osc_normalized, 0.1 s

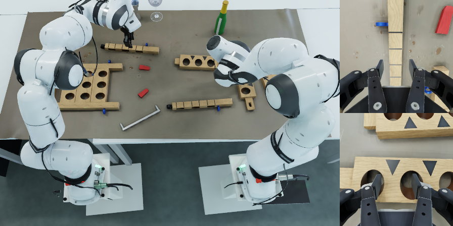R 455 -377 29, 6 -57 -82, -99 -11 1, 54. L 639 198 70, 0 0 -100, -99 11 0, 52. Camera -228 -16 1160, 39 1 -92, -1 -100 -2

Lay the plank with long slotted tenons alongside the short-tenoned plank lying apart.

[0.000, 0.000, 0.000, 0.000, 0.000, 0.000, -0.24, 0.000, 0.000, 0.000, 0.000, 0.000, 0.000, -0.20]
